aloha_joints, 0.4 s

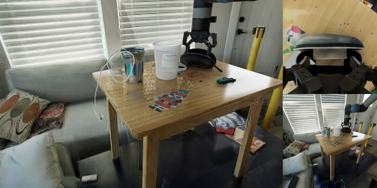R joints -200 -60 97 -126 -90 51, 632 -91 59, 0 0 -100, -94 -33 0, 85. Camera 154 596 280, 71 -53 -46, -61 -79 -4
[-3.496, -1.054, 1.685, -2.196, -1.569, 0.882, 1.00]

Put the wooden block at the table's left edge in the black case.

[-3.496, -1.093, 1.656, -2.133, -1.569, 0.882, 1.00]
